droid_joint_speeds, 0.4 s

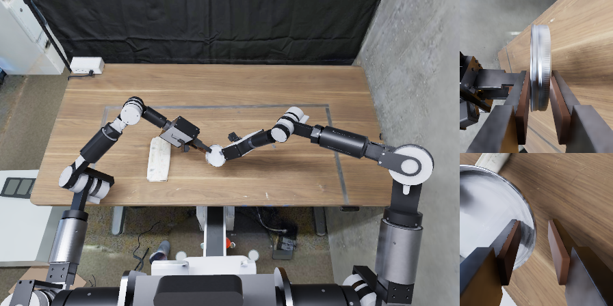R joints 32 86 -34 -78 143 36 14, 520 -49 143, 20 56 -81, 61 -71 -34, 22. L joints 4 89 -35 -64 -111 81 136, 509 18 173, -28 -77 -57, 20 53 -82, 14. Camera 43 -45 1098, 44 -2 -90, -1 -100 2

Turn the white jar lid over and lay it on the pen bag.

[0.04, -0.04, 0.01, -0.03, 0.01, 0.04, 0.00, 0.70, 0.00, 0.00, 0.00, 0.00, 0.00, 0.00, 0.00, 0.87]
